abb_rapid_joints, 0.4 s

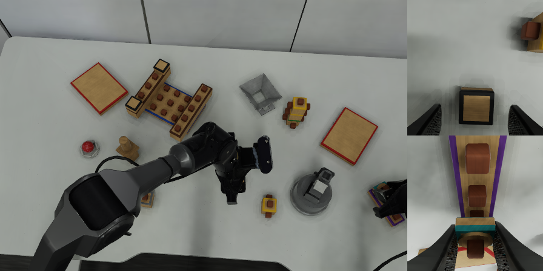R joints -35 105 -46 53 35 68, 320 -407 44, 43 26 -87, -53 85 -1, 30. L joints -45 131 -99 -11 50 47, 326 -67 33, 3 -26 -97, -100 -9 0, 57. Camera 28 -14 943, 40 4 -92, 9 -100 0
T_ROB_R: MoveAbsJ [-35.2,104.9,-46.1,52.7,35.0,68.4], vmax, fine, tool0;
T_ROB_R: g_MoveTo 30.2;
T_ROB_L: MoveAbsJ [-45.0,131.4,-98.6,-11.1,50.3,47.1], vmax, fine, tool0;
T_ROB_L: g_MoveTo 56.6;

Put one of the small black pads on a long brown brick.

T_ROB_R: MoveAbsJ [-35.2,104.9,-46.0,52.7,35.0,68.4], vmax, fine, tool0;
T_ROB_R: g_MoveTo 0.0;
T_ROB_L: MoveAbsJ [-45.4,132.9,-97.7,-11.4,47.6,47.3], vmax, fine, tool0;
T_ROB_L: g_MoveTo 57.8;
